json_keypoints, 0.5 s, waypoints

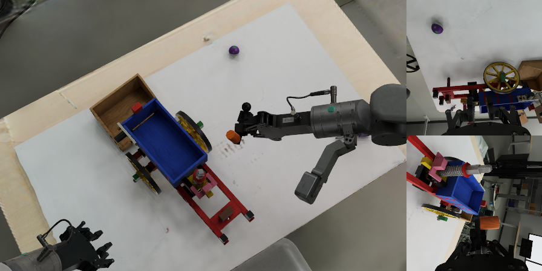R 388 -141 230, 51 71 -48, 30 38 87, 7. L 349 187 194, 9 -50 -86, 99 17 0, 21. Camera 189 64 1038, 27 -16 -95, -51 -86 0
{"right": {"points": [327.6, -226.9, 288.4, 384.3, -146.3, 218.6, 392.4, -136.2, 242.1]}, "left": {"points": [338.6, 247.1, 297.2, 368.8, 190.7, 193.6, 328.8, 183.9, 193.6]}}

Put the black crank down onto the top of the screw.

{"right": {"points": [319.0, -185.1, 271.9, 354.7, -76.9, 232.8, 356.1, -72.2, 252.2]}, "left": {"points": [338.7, 247.1, 297.3, 368.5, 190.7, 193.7, 329.1, 184.0, 193.7]}}
